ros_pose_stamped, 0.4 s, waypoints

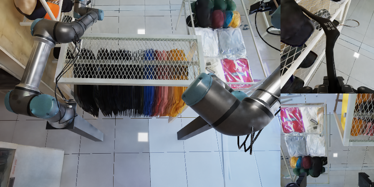R 373 -551 692, 47 -1 -88, 2 100 0, 87. L 998 481 145, 53 21 -82, 46 -89 7, 18. Camera -259 17 1338, 35 -1 -94, -2 -100 0
right_pose: {position: {x: 0.3730, y: -0.5512, z: 0.6918}, orientation: {x: 0.012, y: 0.971, z: -0.001, w: 0.240}}
right_gripper: {position: 0.0875}
left_pose: {position: {x: 0.9984, y: 0.4812, z: 0.1451}, orientation: {x: -0.925, y: -0.236, z: -0.296, w: 0.038}}
left_gripper: {position: 0.0178}

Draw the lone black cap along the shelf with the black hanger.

left_pose: {position: {x: 0.9700, y: 0.4363, z: 0.1528}, orientation: {x: -0.894, y: -0.335, z: -0.289, w: 0.065}}
left_gripper: {position: 0.0002}
